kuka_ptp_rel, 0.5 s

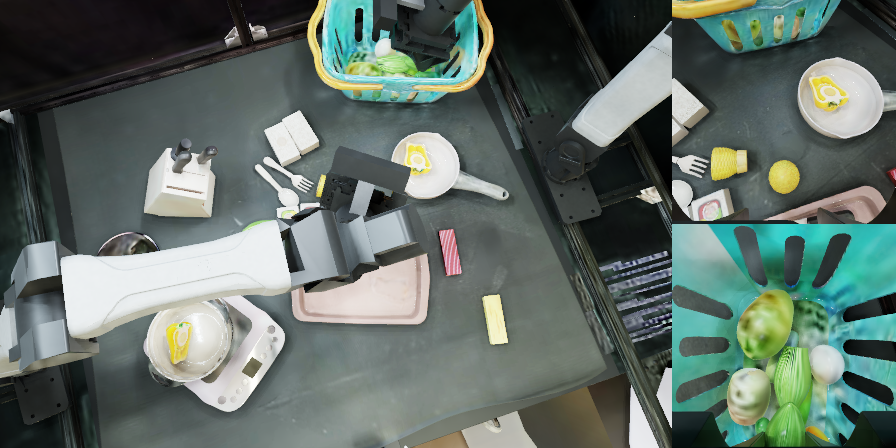R joints -56 93 58 -40 -13 -38, 254 -299 57, 12 32 -94, 94 -34 0, 32. L joints -9 138 122 -49 -34 -49, 16 -88 73, 52 -41 -75, -62 -79 0, 60. Camera -116 -4 723, 21 -8 -97, -34 -94 0

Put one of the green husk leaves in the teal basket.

R: PTP_REL {A1 -0.61, A2 -1.14, A3 2.29, A4 -3.35, A5 -0.80, A6 -0.48}
R: GRIP(44.4)
L: PTP_REL {A1 1.19, A2 2.01, A3 0.65, A4 2.37, A5 0.61, A6 1.39}
L: GRIP(59.5)
